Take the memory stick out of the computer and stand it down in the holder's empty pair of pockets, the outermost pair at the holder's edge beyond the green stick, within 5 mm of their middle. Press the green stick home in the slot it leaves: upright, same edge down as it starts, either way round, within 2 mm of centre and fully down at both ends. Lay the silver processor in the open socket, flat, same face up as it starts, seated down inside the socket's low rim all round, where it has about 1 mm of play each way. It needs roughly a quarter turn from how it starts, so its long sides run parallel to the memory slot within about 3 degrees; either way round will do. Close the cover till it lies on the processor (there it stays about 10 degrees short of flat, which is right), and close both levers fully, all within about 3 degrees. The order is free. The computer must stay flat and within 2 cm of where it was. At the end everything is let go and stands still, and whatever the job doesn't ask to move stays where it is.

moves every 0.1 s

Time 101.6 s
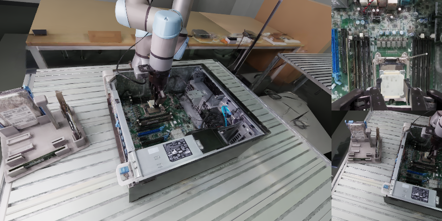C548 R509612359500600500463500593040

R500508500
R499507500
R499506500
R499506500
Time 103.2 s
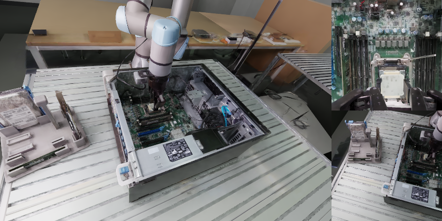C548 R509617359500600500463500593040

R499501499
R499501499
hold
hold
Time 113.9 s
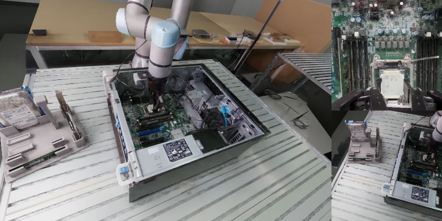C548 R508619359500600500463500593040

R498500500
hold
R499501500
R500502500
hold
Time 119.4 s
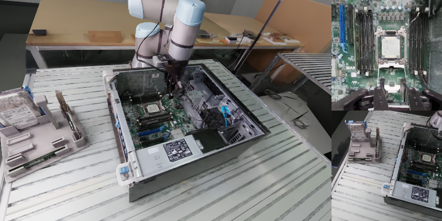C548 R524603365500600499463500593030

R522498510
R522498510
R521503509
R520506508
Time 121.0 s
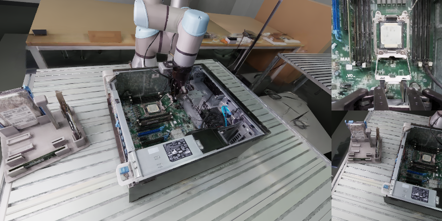C548 R528609367500600500463500593030

R482486493
R481487492
R480489492
R479491491
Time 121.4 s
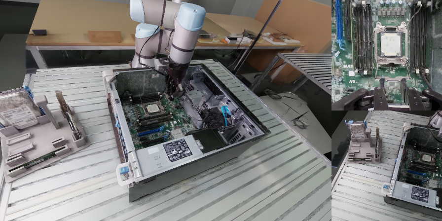C548 R524606365500600500463500593030

R479493491
R478495491
R478497491
R477499490
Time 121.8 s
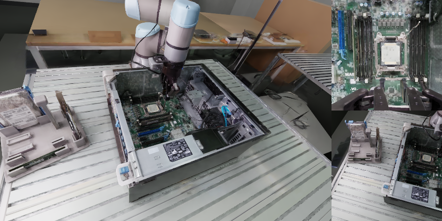C548 R519605363500600500463500593030

R477501490
R478504490
R478506491
R479509491
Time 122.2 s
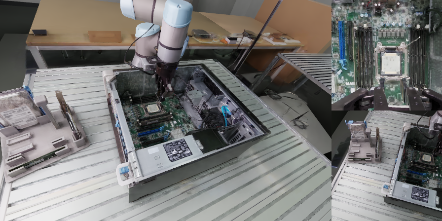C548 R514605361500600499463500593030

R481511492
R483512494
R485512495
R487512496
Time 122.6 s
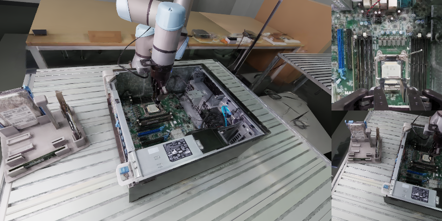C548 R509607359500600499463501593030

R489512496
R490511497
R492511497
R492510498
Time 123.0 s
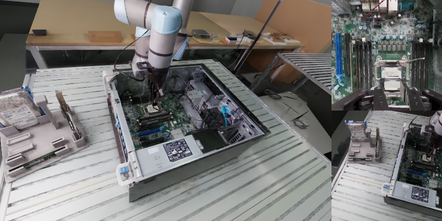C548 R507610358500600499463501593030

R493509498
R494508498
R494508499
R495507499
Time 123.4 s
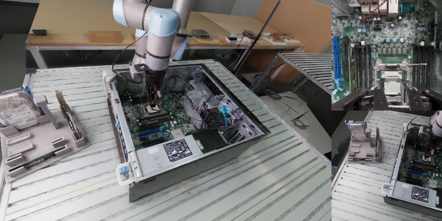C548 R505611357500600499463501593030

R495507499
R496506499
R497506500
R498505500
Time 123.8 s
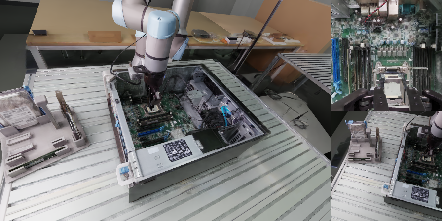C548 R504612357500600499463501593030

R498505500
R498505500
R498505500
R498506500
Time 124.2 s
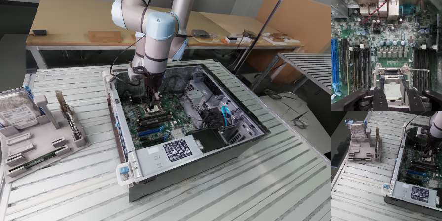C548 R504613357500600499463501593030

R498506500
R498506500
R498505500
R498505501
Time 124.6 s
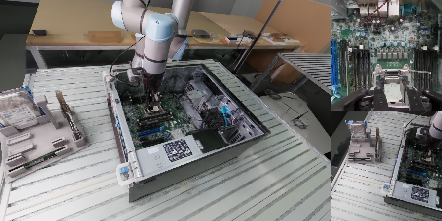C548 R504614356500600499463501593030

R498505501
R499505501
R499504501
R500503501
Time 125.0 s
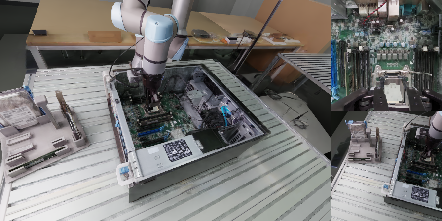C548 R503615357500600499463501593030

R500502501
R500502501
hold
hold
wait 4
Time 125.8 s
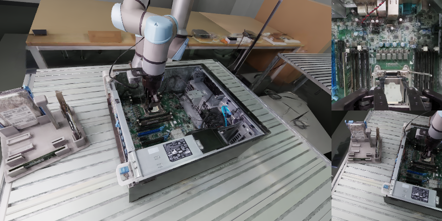C548 R503616357500600500463500593030

R499494499500500500488
R498488499500500500488
R496483498500500500488
R494479496
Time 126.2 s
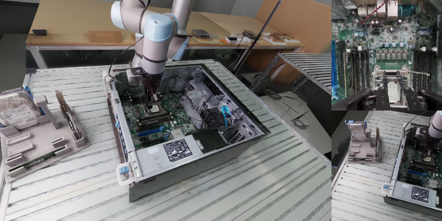C548 R503614357500600500463500593019

R490479495
R487480494
R484484492
R482487491
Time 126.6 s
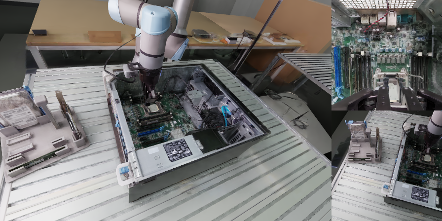C548 R500609356500600500463500593018

R480490491
R479492490
R478494490
R479496491
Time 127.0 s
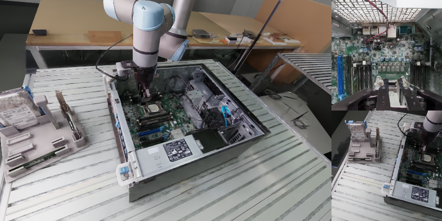C548 R495608354500600500463500593018

R480498491
R483500492
R486501494
R490501495500500500540
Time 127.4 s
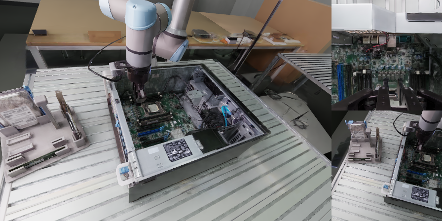C548 R491608352500600500463500593018

R494500497500500500540
R496500498500500500540
R498499498500500500540
R499499498500500500539
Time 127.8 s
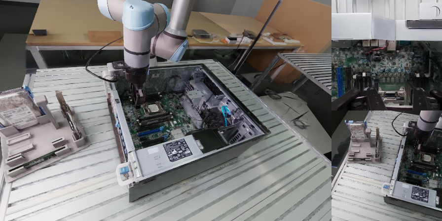C548 R490608352500600500463500593053

R499499499500500500523
R500500499500500500512
R500500500500500500512
hold
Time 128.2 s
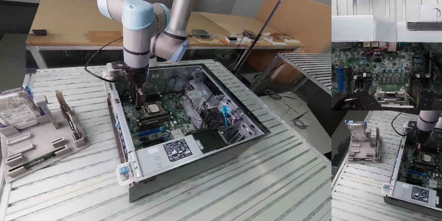C548 R490608351500600500463500593071

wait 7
R506499502
R511498505
R516498507
R520497508
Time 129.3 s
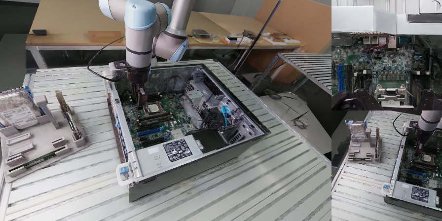C548 R492607352500600500463500593070

R521497509
R522499509
R522500510
R522503510
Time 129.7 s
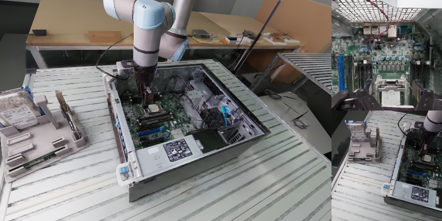C548 R497607354500600500463500593070

R522505510
R521507509
R520509508
R515508506
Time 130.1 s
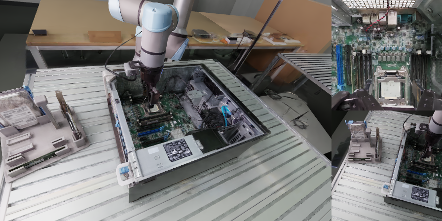C548 R502608356500600500463500593070

R513509506
R512510505
R511510505
R510511504
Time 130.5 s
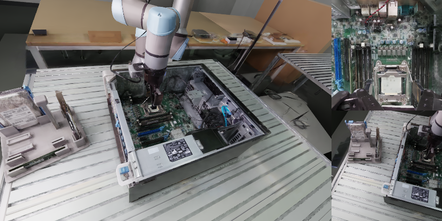C548 R505611357500600500463500593070

R508511504
R507511504
R506511503
R505510503
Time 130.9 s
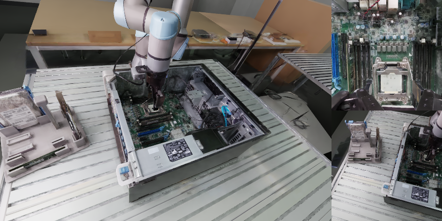C548 R507613358500600500463500593070

R505510502
R504509502
R503509502
R503508502
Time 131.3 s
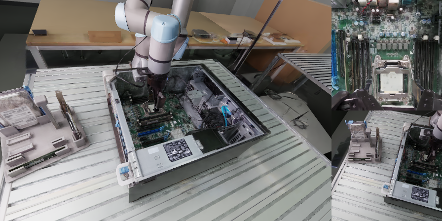C548 R508615358500600500463500593070

R502507502
R502506501
R501505501
R501505501
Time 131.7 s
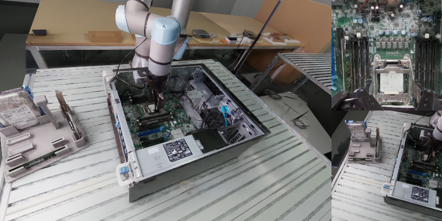C548 R508616359500600500463500593070

R501505501
R501505501
R501505501
R501505501
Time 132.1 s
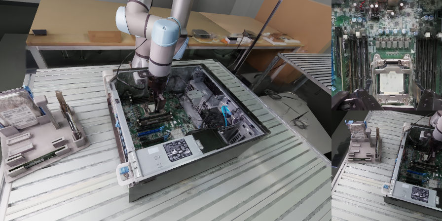C548 R508618359500600500463500593070

R501505501
R500505500
R500505500
R500505500
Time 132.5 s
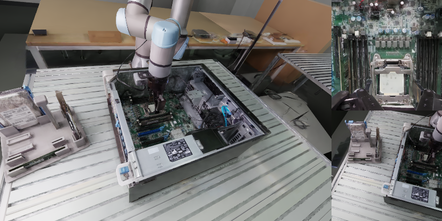C548 R509619359500600500463500593070

R500505501
R501504501
R501503501
R500502501
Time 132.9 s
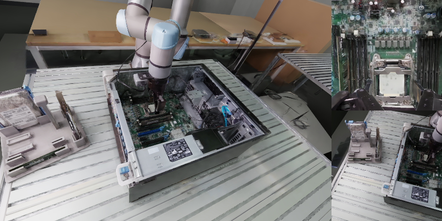C548 R509619359500600500463500593070

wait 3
R500494500
R500488500
R500482500
R500477498
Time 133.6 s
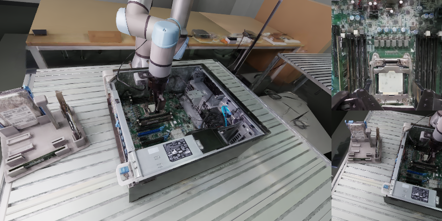C548 R509618359500600500463500593070

R500475498
R500474498
R500474499
R500475499
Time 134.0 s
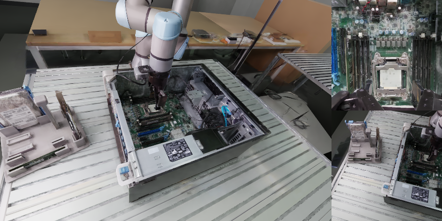C548 R509612359500600500463500593070

R500475499
R500475499
R500475499
R500480499
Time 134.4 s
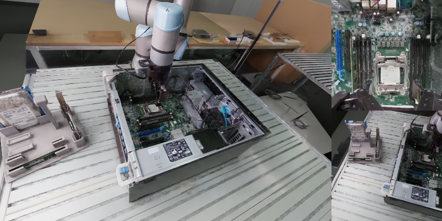C548 R509607359500600500463500593070

R500486499
R500491499
R500495499
R500497499
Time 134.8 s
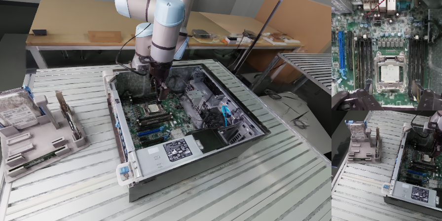C548 R509604359500600500463500593070

R500498499
hold
hold
hold
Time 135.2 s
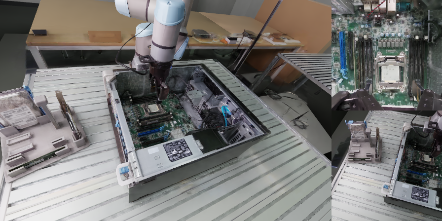C548 R509604359500600500463500593070

hold
hold
hold
hold
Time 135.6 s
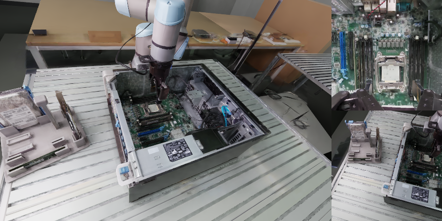C548 R509604359500600500463500593070

hold
hold
hold
hold
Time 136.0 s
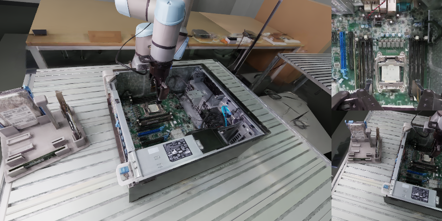C548 R509604359500600500463500593070

hold
hold
hold
hold
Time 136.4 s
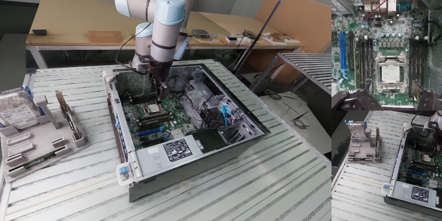C548 R509604359500600500463500593070

done
